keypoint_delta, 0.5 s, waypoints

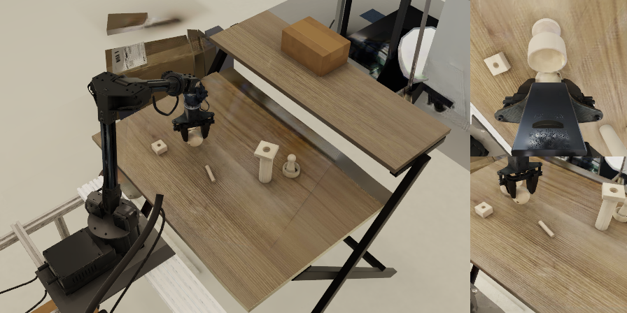R -101 938 933, -1 100 0, 96 1 28, 36. Camera 993, 0 74 67, 100 0 0

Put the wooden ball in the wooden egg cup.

R490458519515501502494499497
